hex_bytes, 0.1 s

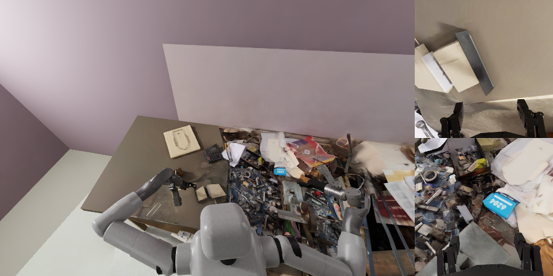R 567 939 481, -45 57 69, 83 -1 55, 72. L -142 1025 471, 38 91 15, -92 38 6, 71. Camera 1095, -2 75 67, 100 3 0

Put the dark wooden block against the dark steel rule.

8008008008008008000007708A47C579A80A94A018
